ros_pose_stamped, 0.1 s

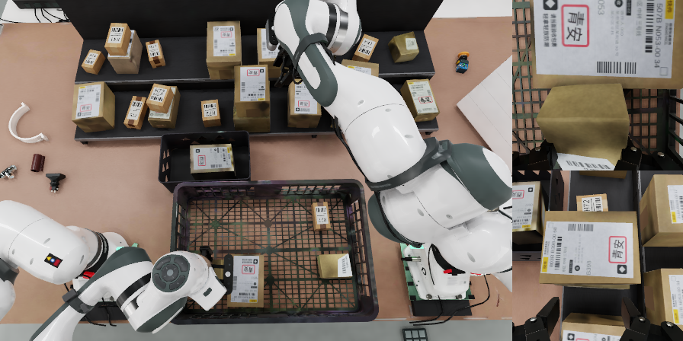R 499 -33 273, -1 34 -94, 100 3 0, 71. L -64 175 86, 2 -7 -100, -100 2 -2, 61. Camera -90 32 1040, 34 0 -94, -1 -100 -1
right_pose: {position: {x: 0.4985, y: -0.0327, z: 0.2728}, orientation: {x: -0.685, y: -0.708, z: -0.119, w: 0.125}}
right_gripper: {position: 0.0707}
left_pose: {position: {x: -0.0636, y: 0.1747, z: 0.0858}, orientation: {x: 0.700, y: -0.713, z: 0.030, w: 0.018}}
left_gripper: {position: 0.0612}

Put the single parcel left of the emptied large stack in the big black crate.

right_pose: {position: {x: 0.4982, y: -0.0325, z: 0.2728}, orientation: {x: -0.686, y: -0.707, z: -0.118, w: 0.126}}
right_gripper: {position: 0.0714}
left_pose: {position: {x: -0.0635, y: 0.1919, z: 0.0574}, orientation: {x: 0.710, y: -0.704, z: 0.000, w: 0.000}}
left_gripper: {position: 0.0219}
